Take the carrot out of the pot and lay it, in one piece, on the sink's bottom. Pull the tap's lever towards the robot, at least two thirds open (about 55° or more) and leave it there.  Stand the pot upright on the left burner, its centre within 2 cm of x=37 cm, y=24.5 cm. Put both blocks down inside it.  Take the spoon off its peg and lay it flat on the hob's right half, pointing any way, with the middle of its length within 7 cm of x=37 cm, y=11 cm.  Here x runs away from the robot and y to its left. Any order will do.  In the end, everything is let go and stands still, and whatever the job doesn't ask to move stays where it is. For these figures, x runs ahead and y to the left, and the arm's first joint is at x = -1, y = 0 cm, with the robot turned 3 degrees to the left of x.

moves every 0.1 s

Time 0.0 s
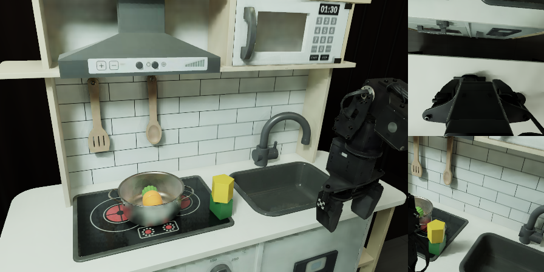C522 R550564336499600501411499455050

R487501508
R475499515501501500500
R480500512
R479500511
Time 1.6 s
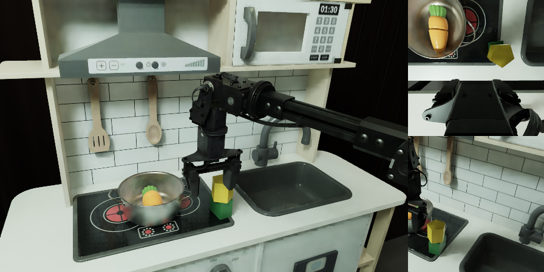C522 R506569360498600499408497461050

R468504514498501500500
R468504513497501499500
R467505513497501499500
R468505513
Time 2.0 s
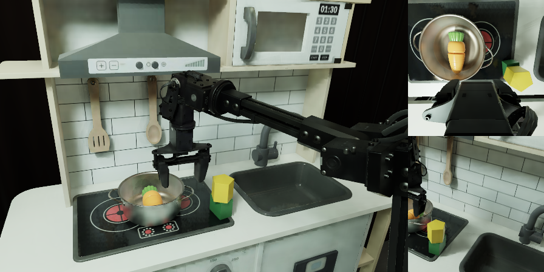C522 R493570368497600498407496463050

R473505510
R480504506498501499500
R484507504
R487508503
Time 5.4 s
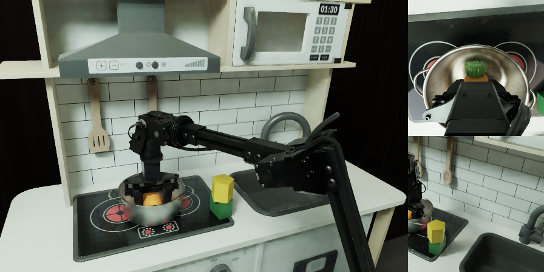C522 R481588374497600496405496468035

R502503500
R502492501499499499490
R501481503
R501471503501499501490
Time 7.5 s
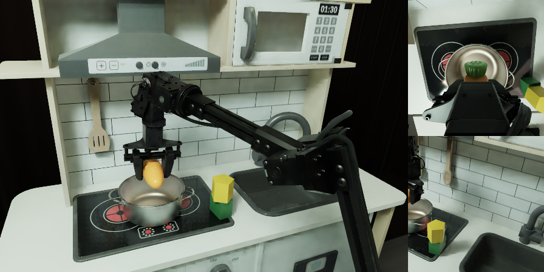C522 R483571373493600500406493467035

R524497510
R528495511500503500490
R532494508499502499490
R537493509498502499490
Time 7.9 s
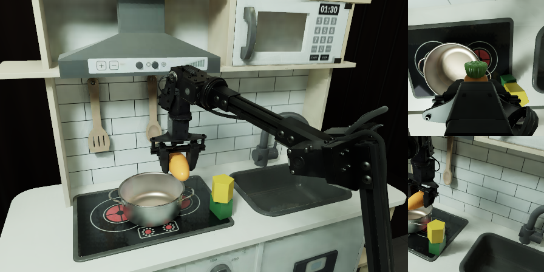C522 R494568377494600499406494468035

R525496507
R525497506
R530497508498501499490
R536496511499503499490
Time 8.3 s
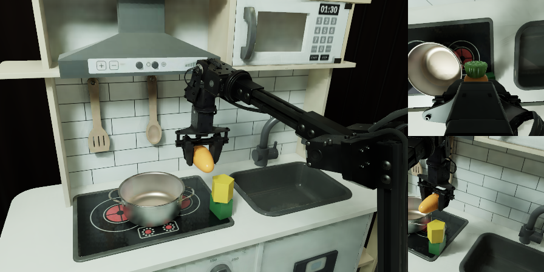C522 R504566380494600499405494469035

R538499514500503500490
R538501515
R536502516500503500490
R535507516500503500490
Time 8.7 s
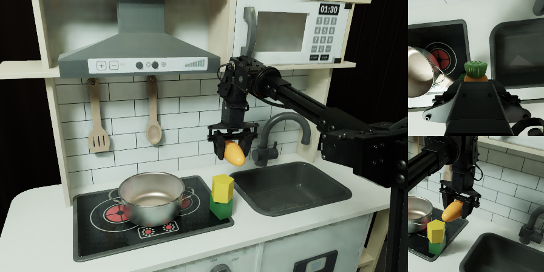C522 R519566385495600498405495470035

R534512517499503500490
R534514517498503499490
R522511511498502500490
R521512512499502499490
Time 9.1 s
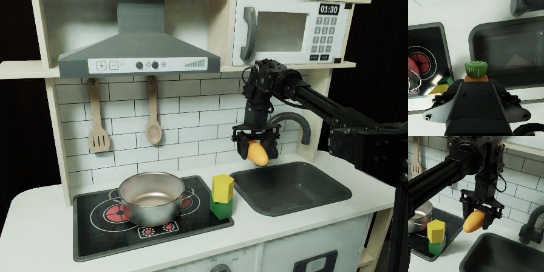C522 R529568390496600498404495472035

R527516516
R533519518498503498490
R525515512498503498490
R522515513
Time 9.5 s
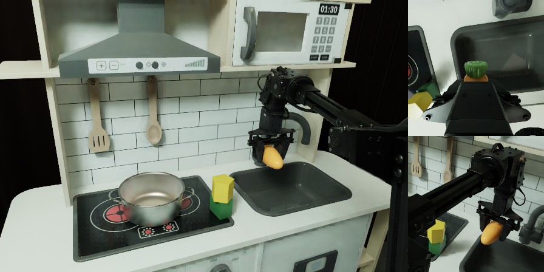C522 R538572395496600497404496473035

R527517518500501499490
R532519521500503499490
R528528515499503499490
R521535510
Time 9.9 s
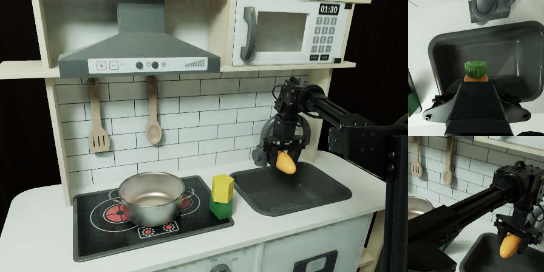C522 R547579401496600499403496474035

R518539506497501499490
R512529503496500499490
R508529501
R504532501
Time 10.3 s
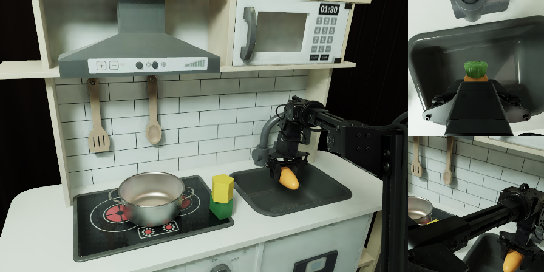C522 R550590402496600497403496474035

R504533499
R504525499
R504520499
R504520499
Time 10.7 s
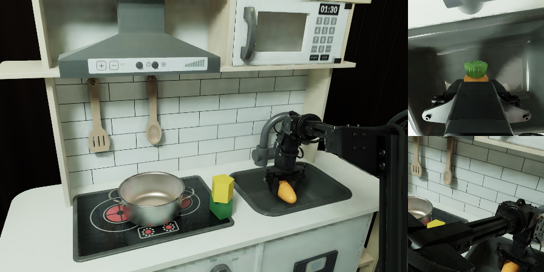C522 R550597402496600497403496475035

R504519499
R504516499
R504511499
R504511500
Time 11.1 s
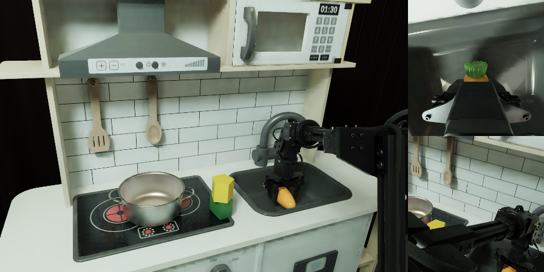C522 R550601402496600497403496475035

R504512500
R504514499
R504514499
R504512499
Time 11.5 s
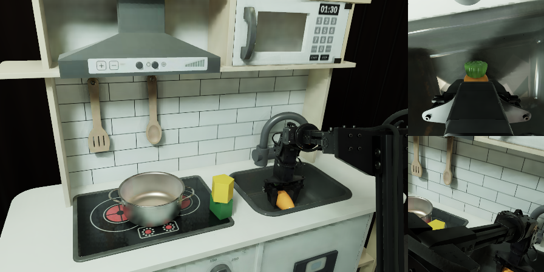C522 R550603402496600497403496475035

R504509499499500499514
R504507499499500499512
R504507499499500499510
R504506500
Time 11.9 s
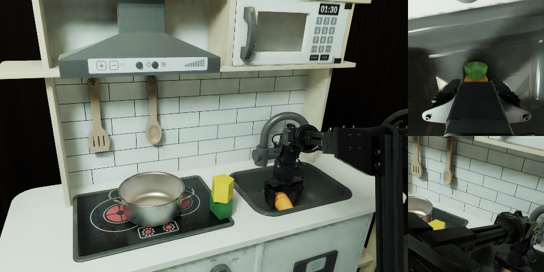C522 R550604402496600497403496475046

R504506500
R503505499
R502503500
hold
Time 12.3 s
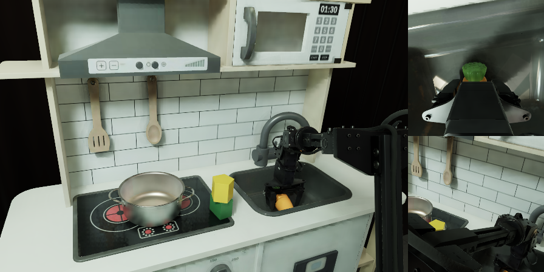C522 R551605402497600496403496475046

hold
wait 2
R499486498503500501500
R498472497505501502500
R499462503512500503470
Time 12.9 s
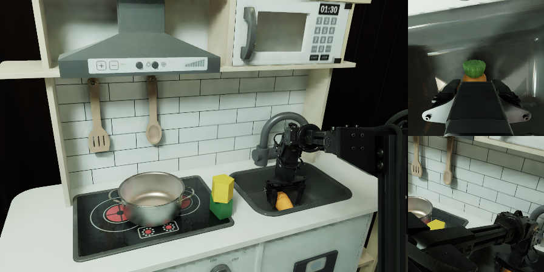C522 R551603401497600498403497475046

R500457510518499504470
R502467511518499505484
R501477511517499506500
R501483510516499506500
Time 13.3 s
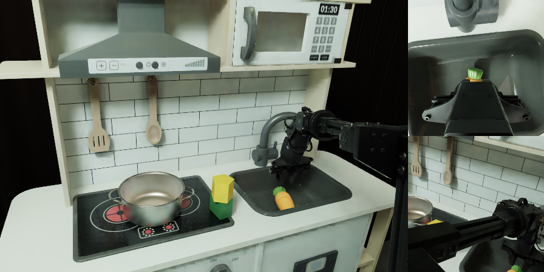C522 R552591407492597523404499471017

R501484510516499506500
R502484511516499507500
R502484511516499507500
R502484510516500506500
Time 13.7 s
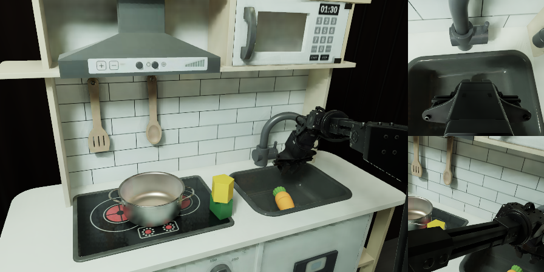C522 R553588412484590541405499467017

R502484510516500506500
R503484510516499507500
R503484510516499506500
R504484510515500506500
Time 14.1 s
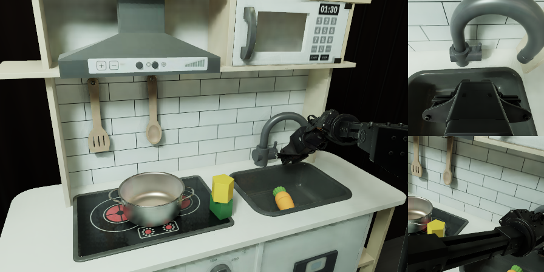C522 R554583418476575562407500464017

R503484510515499507500
R503488513515499507500
R503492514514500506500
R498496514508500505500
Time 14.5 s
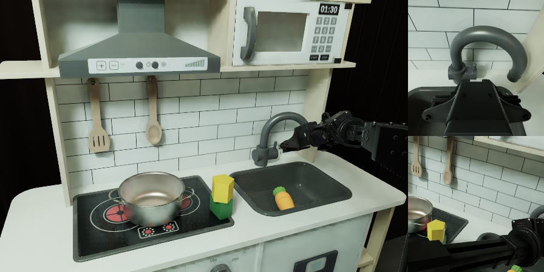C522 R555578423470559575408502462017

R494500512502500504500
R493498512
R492495511502500502500
R492495510503500501500
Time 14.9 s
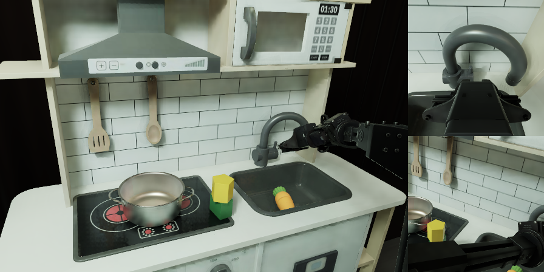C522 R555579427470558576407501463017

R491496509502499502500
R490495508502499502500
R490495508502499502500
R490495507501499502500
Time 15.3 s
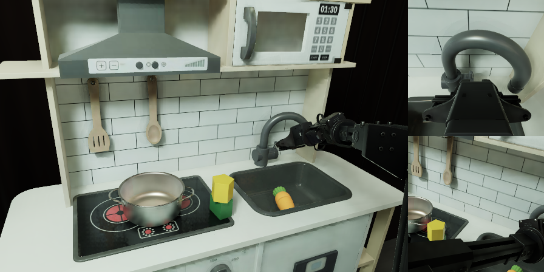C522 R554579429470557577407502462017

R492496505
R493496503
R494496501
R494497501
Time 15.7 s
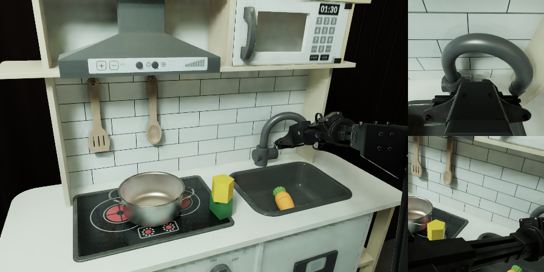C522 R553578430469556577407500463017

R494496501
R496497501
R498499500
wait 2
R496501507
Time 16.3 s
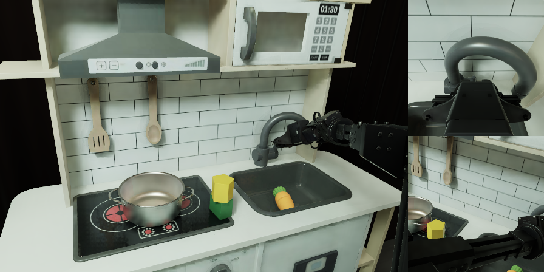C522 R552577431469556577407500462017

R494503515500499499500
R493506514
R494507511
R494505506499499500500
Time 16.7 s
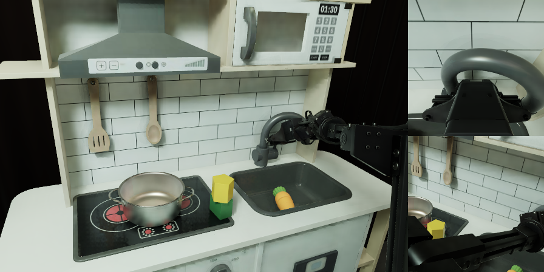C522 R550578436468556577408500462017

R494504503498498500500
R497504501498498500491
R499502500500499500491
R500502500500499500495
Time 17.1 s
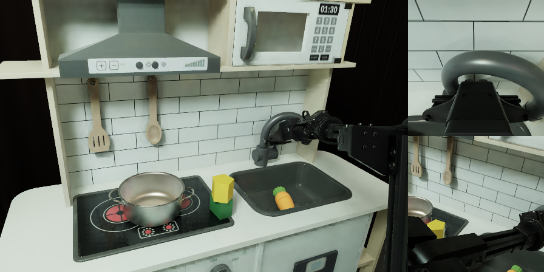C522 R549579437468556576408500461008

hold
hold
hold
hold
R508502493500502500500
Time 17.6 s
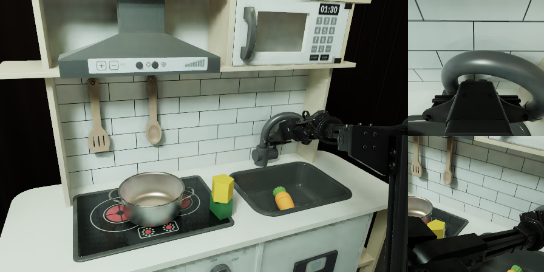C522 R549579437467556576408500461007

R516503487501504500500
R516506484501503499500
R511510483
R509512485
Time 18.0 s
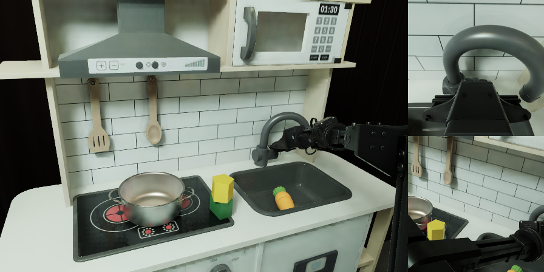C522 R551582432467555577408501460007

R509513487
R508517490498502500500
R507520493497502500500
R506516495
